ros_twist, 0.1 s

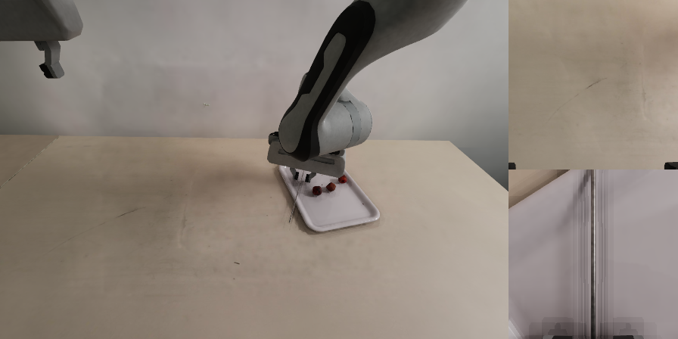R 507 -153 24, -1 0 -100, -34 -94 1, 21. L 337 300 359, 3 -2 -100, 3 -100 2, 78. Camera 12 0 463, 77 -3 -64, -2 -100 2

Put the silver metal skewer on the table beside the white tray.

right_twist: {linear: {x: 0.000, y: 0.000, z: 0.000}, angular: {x: 0.00, y: 0.00, z: 0.00}}
right_gripper: {position: 0.000}
left_twist: {linear: {x: 0.000, y: 0.000, z: 0.000}, angular: {x: 0.00, y: 0.00, z: 0.00}}
left_gripper: {position: 0.078}
